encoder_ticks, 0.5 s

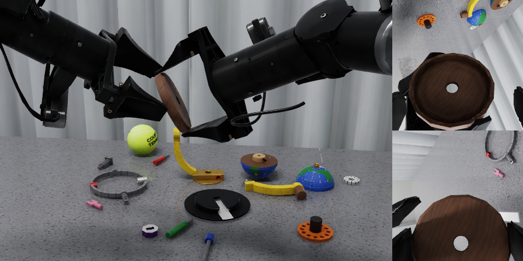R joints 36 80 -73 49 35 30, 301 18 227, 40 81 -43, -9 -43 -90, 85. L joints -23 74 -72 -42 50 -105, 291 54 243, 43 -75 -51, 89 28 35, 99. Camera -311 -83 391, 94 12 -32, 13 -99 0
2455,2962,1216,2606,2447,2391,85,1787,2889,1224,1572,2617,851,99

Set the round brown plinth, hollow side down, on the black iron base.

2455,2962,1216,2610,2442,2392,45,1868,2778,1292,1614,2731,1015,26
